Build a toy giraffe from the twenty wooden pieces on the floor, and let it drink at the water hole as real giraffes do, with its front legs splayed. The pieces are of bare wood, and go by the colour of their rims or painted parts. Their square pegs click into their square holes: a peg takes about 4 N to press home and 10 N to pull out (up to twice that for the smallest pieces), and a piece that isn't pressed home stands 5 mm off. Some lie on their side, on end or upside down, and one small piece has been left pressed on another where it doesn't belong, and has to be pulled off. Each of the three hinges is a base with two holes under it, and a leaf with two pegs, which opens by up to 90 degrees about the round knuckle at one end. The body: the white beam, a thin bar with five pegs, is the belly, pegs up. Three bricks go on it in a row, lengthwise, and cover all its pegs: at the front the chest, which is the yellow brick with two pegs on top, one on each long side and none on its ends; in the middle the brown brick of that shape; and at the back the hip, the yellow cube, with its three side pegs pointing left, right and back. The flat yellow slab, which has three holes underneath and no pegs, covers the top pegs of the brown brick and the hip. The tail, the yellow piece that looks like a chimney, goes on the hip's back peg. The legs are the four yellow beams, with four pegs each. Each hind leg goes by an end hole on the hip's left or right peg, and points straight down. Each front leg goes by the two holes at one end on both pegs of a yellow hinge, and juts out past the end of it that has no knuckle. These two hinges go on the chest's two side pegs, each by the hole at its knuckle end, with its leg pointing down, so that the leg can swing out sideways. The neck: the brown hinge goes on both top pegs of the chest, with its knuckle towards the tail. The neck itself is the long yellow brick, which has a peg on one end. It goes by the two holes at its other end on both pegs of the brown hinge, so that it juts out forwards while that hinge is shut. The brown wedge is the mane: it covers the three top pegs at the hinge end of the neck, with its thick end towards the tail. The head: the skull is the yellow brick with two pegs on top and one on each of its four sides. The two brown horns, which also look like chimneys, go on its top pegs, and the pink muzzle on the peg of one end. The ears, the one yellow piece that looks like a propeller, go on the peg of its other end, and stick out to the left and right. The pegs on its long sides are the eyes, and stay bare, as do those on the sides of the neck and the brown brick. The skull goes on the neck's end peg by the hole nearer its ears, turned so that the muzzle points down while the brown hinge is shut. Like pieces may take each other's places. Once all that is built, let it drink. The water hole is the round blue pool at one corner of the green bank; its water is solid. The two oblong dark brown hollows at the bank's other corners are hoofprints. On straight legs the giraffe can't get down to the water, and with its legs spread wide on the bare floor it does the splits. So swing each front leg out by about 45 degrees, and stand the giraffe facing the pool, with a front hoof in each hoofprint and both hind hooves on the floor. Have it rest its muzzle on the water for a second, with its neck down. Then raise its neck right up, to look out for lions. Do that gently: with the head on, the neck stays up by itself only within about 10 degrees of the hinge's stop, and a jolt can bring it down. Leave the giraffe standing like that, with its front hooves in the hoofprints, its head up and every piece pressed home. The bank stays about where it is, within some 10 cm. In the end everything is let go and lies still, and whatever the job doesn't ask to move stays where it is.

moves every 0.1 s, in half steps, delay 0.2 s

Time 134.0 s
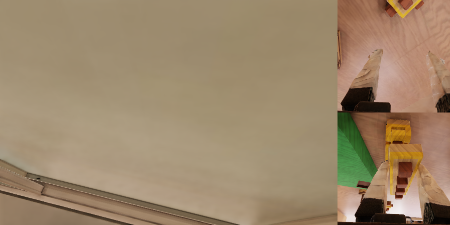C562 R518719368533594502496500600031 L651715369480597513438477574048

L591514452482520479500
L574522460484518483500
L543526482494508489500
L520526496499502494500
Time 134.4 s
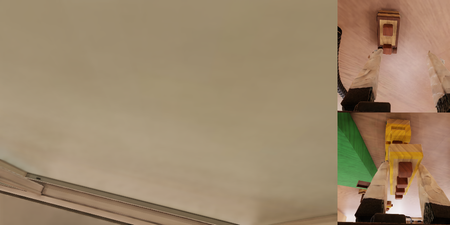C562 R518719368533594502496500600031 L669718358496600502447496585048

L505518503
L505506503
L507500503
L508498500
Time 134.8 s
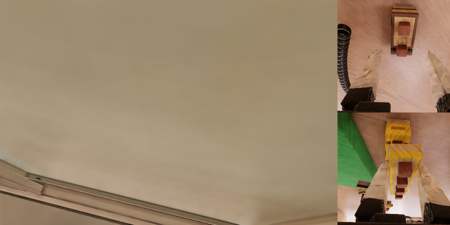C562 R518719368533594502496500600031 L672722356499600500449499586048

L508498500
L508498500
L506498501
hold
hold
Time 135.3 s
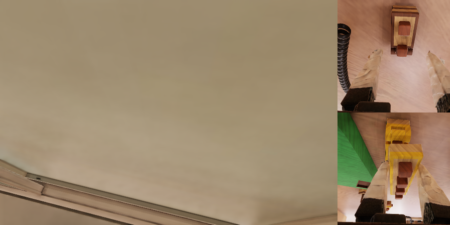C562 R518719368533594502496500600031 L673722356499600500449499586048

R509502496502504498490
R517504495502508498490
R519504492500508498490
R515504495
R504508499
R498510498498502502490
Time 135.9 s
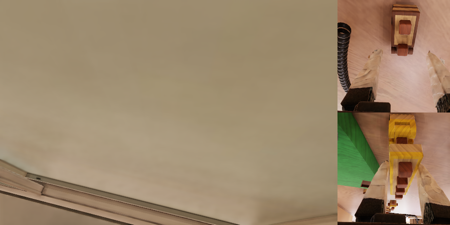C562 R520720366534594500501499600031 L673722356500600500449499586048

R496508499
R498508498
R499508496
R497508496
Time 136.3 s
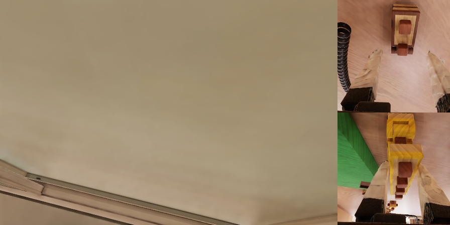C562 R521720367534594500501499600031 L673722356500600500449499586048

R498506498
R500504498
hold
hold
